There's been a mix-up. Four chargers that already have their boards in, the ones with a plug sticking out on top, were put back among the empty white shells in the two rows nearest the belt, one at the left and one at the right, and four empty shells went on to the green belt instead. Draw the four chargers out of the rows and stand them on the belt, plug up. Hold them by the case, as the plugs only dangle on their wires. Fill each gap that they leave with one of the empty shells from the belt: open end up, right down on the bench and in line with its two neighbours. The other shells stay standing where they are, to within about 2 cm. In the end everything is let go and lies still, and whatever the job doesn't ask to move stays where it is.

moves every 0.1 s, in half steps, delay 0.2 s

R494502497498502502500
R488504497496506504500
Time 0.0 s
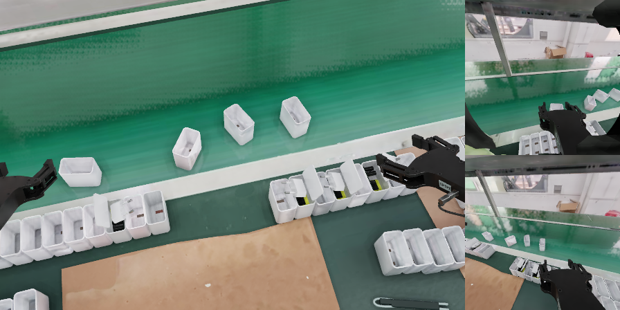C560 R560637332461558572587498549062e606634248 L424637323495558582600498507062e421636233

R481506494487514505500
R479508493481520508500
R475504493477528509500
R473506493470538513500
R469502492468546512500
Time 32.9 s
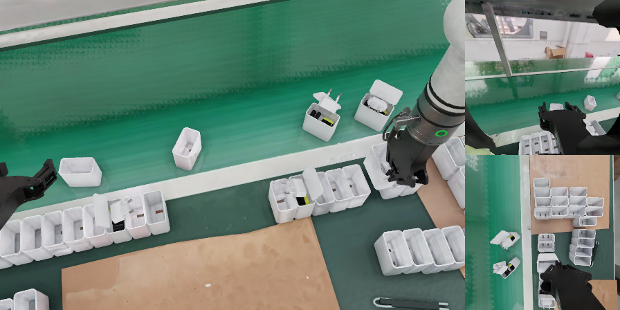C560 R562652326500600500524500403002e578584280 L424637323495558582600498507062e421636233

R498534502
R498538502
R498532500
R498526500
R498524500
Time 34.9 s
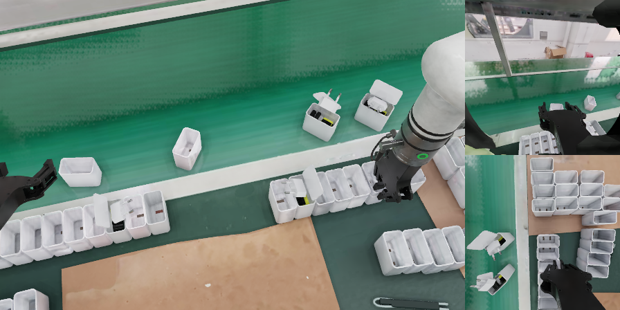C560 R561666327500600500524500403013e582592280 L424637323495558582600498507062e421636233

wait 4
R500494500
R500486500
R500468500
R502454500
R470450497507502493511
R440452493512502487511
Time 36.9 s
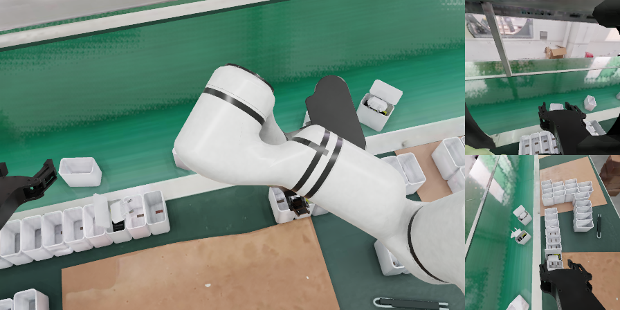C560 R524650322531592525523518404061e544584280 L424637323495558582600498507062e421636233

hold
hold
hold
R505512505
R509526509
R513534510
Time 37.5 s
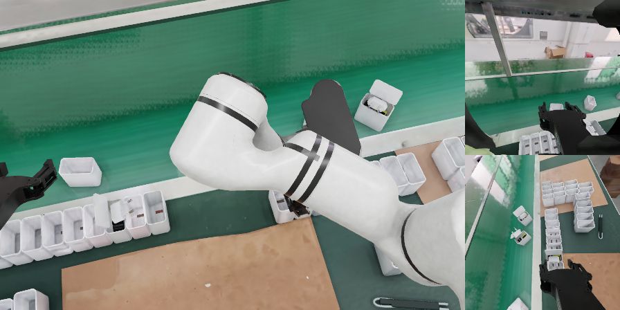C560 R525652323532591525523518404061e543586280 L424637323495558582600498507062e421636233

R513534508
R509528505
R505520505
R503516506
R503516508
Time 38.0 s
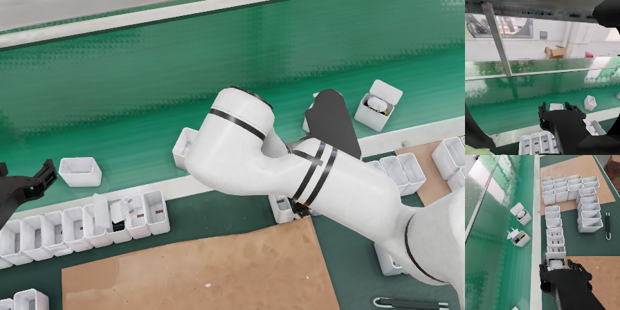C560 R527659325532591525523518404061e546589281 L424637323495558582600498507062e421636233

R505518507
R506520503
R506518501
R502512498
R502510498
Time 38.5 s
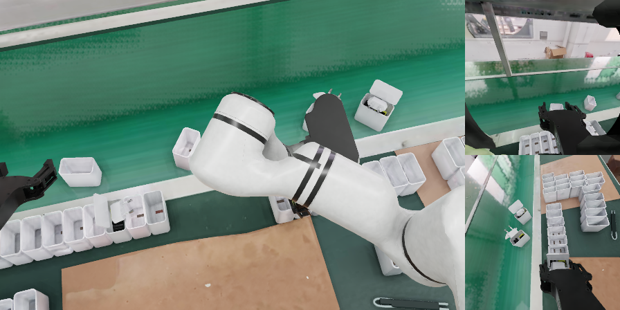C560 R528663326532591525523518404061e546592281 L424637323495558582600498507062e421636233

R504512500
R504508500500500500460
R502502500500500500460
R502500498500500500460
R502500498500500500460
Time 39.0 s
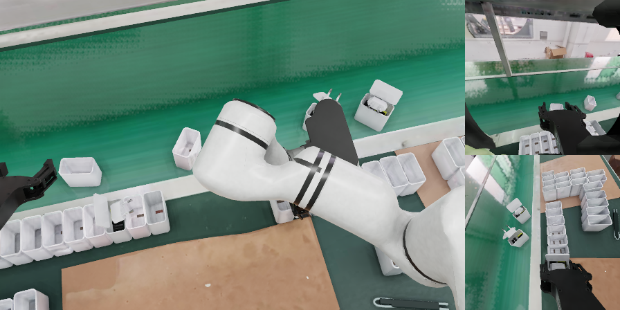C560 R528665326532591525523519405058e547593282 L424637323495558582600498507062e421636233

R502500500500502500460
R496500498
R490498497
R492498497
hold
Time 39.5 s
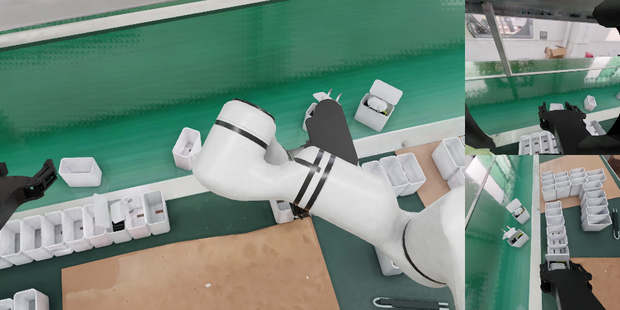C560 R528665326532591525522519404058e547593282 L424637323495558582600498507062e421636233

hold
hold
R500490500
R500482500
R502464500
R504450500
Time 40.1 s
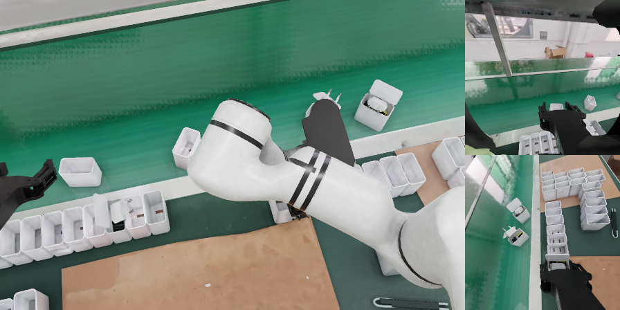C560 R527664326532591525523518404058e545592281 L424637323495558582600498507062e421636233

R504440504
R504436504
R490452531502482502490
R479468558502464502490
R471494579504450504490
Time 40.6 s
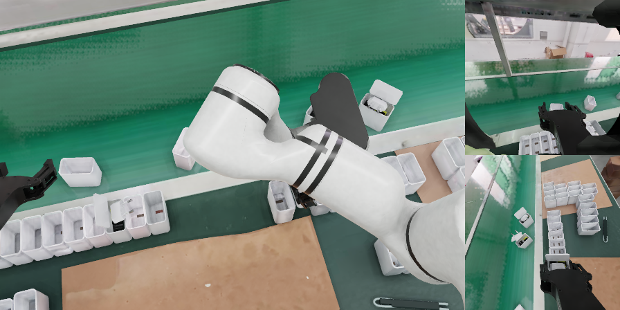C560 R527652327532591526526518405058e545586280 L424637323495558582600498507062e421636233

R465512589505438505490
R469526589504434504490
R470530587504434504490
R475538572504444504490
R481544556504450504490
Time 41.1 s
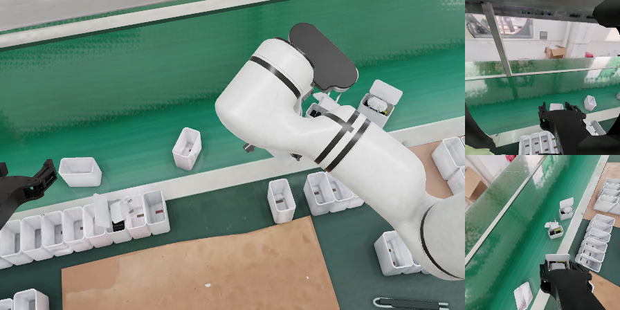C560 R519653347511591540572520434058e548586281 L424637323495558582600498507062e421636233

R490538531502466502490
R500528514500482502490
R498514504500490502490
R498504500
hold
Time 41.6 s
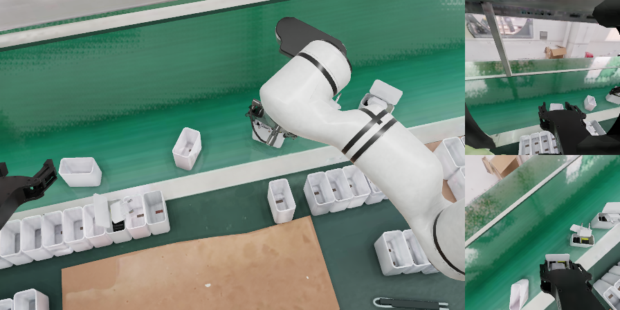C560 R516661357495591542590522462058e554592283 L424637323495558582600498507062e421636233

hold
hold
hold
R500506504
R500512504
R502516504
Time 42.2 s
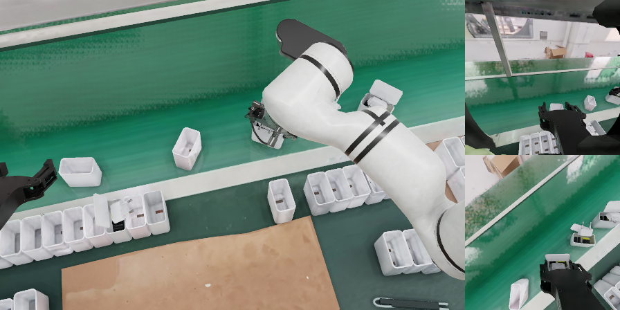C560 R515662357495591542590523463058e554592283 L424637323495558582600498507062e421636233

R502512502
R502512500
R502514502
R500510500500500498514
R500506500
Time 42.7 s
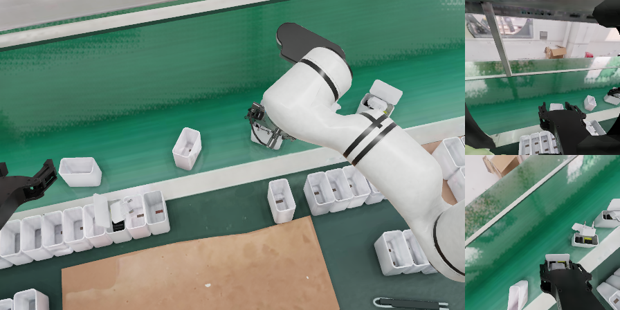C560 R515664358494590542590523463058e554594283 L424637323495558582600498507062e421636233

hold
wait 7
R500494498
R500488496
R497472488
R496458483
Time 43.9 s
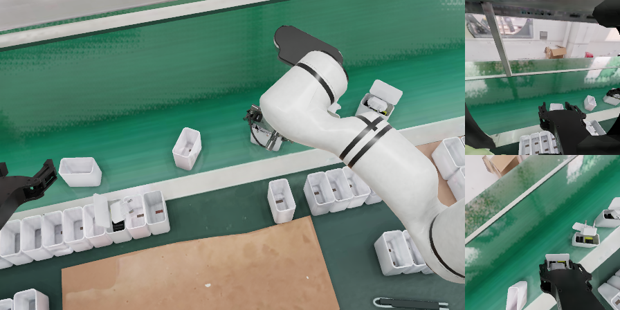C560 R515665358495590543590523463061e554594283 L424637323495558582600498507062e421636233

R494448479500484496500
R499444476501468492500
R481454476501452490500
R462466477503442488500
R444482479506438487500
